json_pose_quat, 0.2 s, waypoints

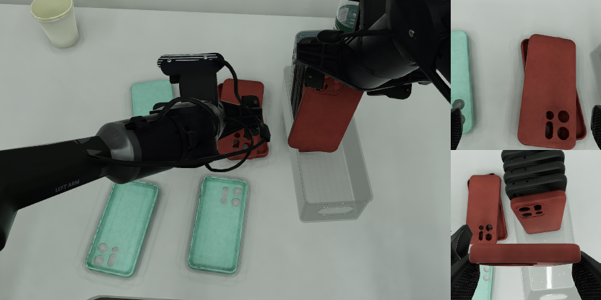R 394 -142 235, 41 13 -90, 1 -99 -13, 72. L 418 23 108, 64 -4 -76, 9 -99 13, 99. Camera 20 -28 691, 50 4 -86, 8 -100 0
{"right": {"position": [0.394, -0.142, 0.235], "rotation": [0.066, -0.976, 0.011, -0.208], "gripper": 0.072}, "left": {"position": [0.418, 0.023, 0.108], "rotation": [0.045, 0.937, 0.062, 0.340], "gripper": 0.099}}

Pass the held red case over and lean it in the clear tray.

{"right": {"position": [0.420, -0.152, 0.234], "rotation": [0.021, -0.974, -0.065, -0.217], "gripper": 0.061}, "left": {"position": [0.420, 0.020, 0.095], "rotation": [0.010, 0.933, -0.017, 0.360]}}
